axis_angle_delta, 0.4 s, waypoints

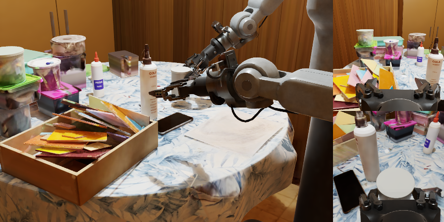R 550 -143 109, 55 57 -62, 72 -69 1, 73. L 411 209 205, 95 -15 -26, -15 -99 1, 89. Camera -79 995 539, 47 -79 -40, -86 -52 0

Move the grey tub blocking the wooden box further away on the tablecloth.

right position: 0.0 0.0 0.6; rotation: 0.50 -0.53 0.69 0.9; gripper: 3.2
